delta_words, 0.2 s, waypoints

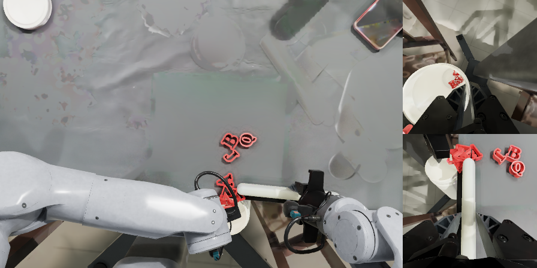R 155 793 -203, -32 95 3, 8 0 100, 26. L -21 860 -281, 4 95 -31, -95 -5 -31, 5. Camera 819, -5 99 -9, 100 5 0

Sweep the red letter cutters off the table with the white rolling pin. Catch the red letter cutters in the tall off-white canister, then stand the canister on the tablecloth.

R left 1 near 5 tipaway 0 close 26 L right 1 tipaway 0 close 5
